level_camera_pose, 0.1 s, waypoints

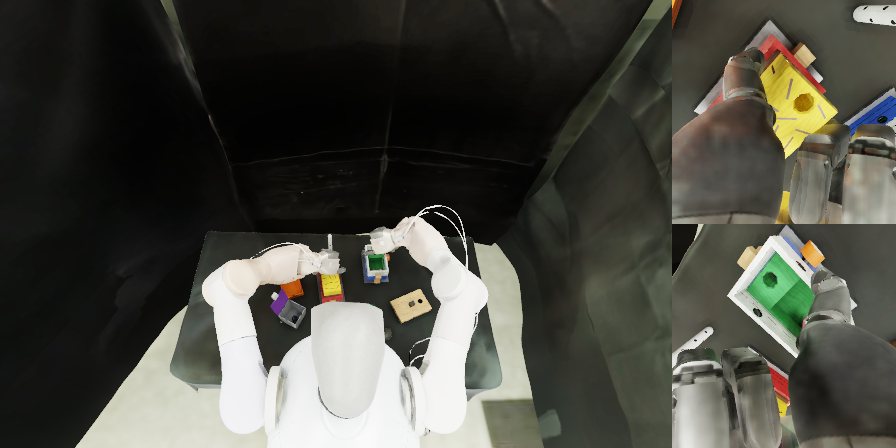R 161 1217 702, -3 87 50, 100 1 4, 92, tips -62 -44 199, -60 -156 198, -22 -78 97, -3 -80 91, 16 -85 80. L -43 1262 638, -8 87 49, 99 0 17, 88, tips -58 49 197, -57 152 197, -25 78 97, -3 80 93, 15 86 83. Camera 1352, -1 83 56, 100 1 0
R540804426497587550600501504092t500500500i500500500m500500500r500500500l500500500 L489815409492587549599500517088t500500500i500500500m500500500r500500500l500500500

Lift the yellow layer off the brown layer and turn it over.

R540804426497587550600500505095 L489816409491587549599500517048t506513501i505489502
